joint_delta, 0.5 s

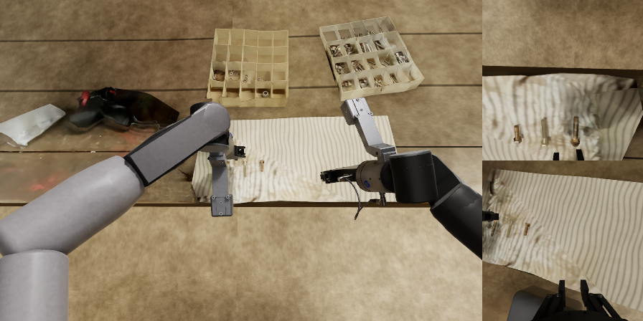R joints 70 58 -72 -99 127 52 -43, 505 -185 111, 40 28 -87, 24 -95 -20, 20. L joints -89 12 109 -54 23 -36 -51, 584 41 37, 28 -9 -96, -3 100 -10, 22. Camera 156 -7 858, 46 2 -89, 1 -100 -2

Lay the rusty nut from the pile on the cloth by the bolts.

R500500500500500500500499 L508529480505514469490501
